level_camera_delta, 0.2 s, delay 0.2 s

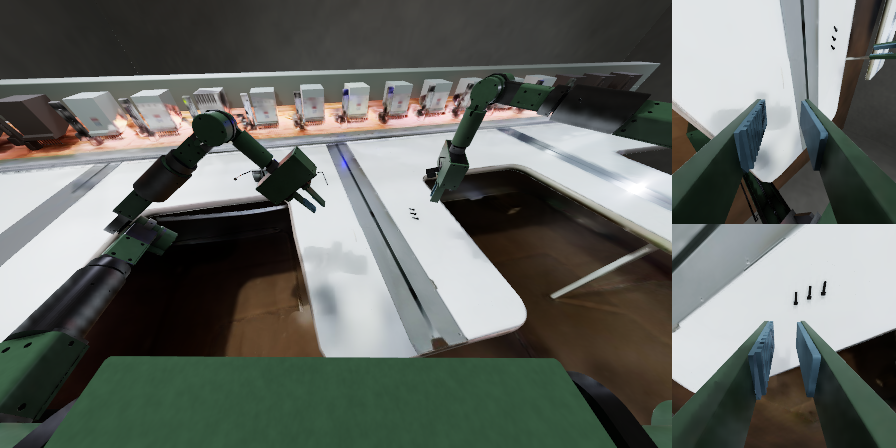R 325 377 490, 0 100 0, 31 0 95, 19. L -55 358 421, 65 76 -3, 76 -65 -3, 31. Base. Head 0 46. Camera 1280, 0 72 69, 100 0 0

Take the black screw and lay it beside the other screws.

done
